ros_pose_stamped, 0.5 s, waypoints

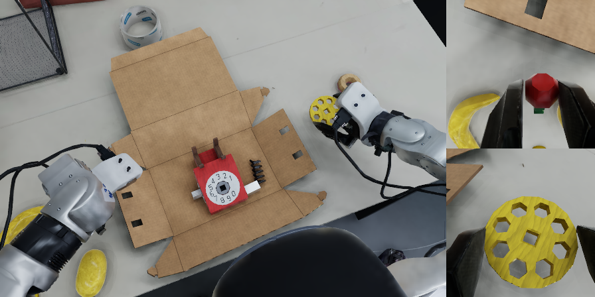R 315 -253 55, 76 32 -57, 48 -86 17, 61. L 282 191 58, 0 7 -100, -92 -38 -3, 21. Camera 94 45 674, 34 -13 -93, -36 -93 0
right_pose: {position: {x: 0.3149, y: -0.2531, z: 0.0551}, orientation: {x: -0.845, y: -0.262, z: -0.463, w: 0.043}}
right_gripper: {position: 0.0615}
left_pose: {position: {x: 0.2818, y: 0.1910, z: 0.0581}, orientation: {x: -0.832, y: 0.554, z: 0.020, w: 0.031}}
left_gripper: {position: 0.0212}

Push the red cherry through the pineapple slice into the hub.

right_pose: {position: {x: 0.2882, y: -0.1429, z: 0.1110}, orientation: {x: -0.684, y: -0.518, z: -0.508, w: 0.084}}
right_gripper: {position: 0.0208}
left_pose: {position: {x: 0.2482, y: 0.0869, z: 0.1066}, orientation: {x: -0.737, y: 0.624, z: -0.240, w: -0.097}}
left_gripper: {position: 0.0000}
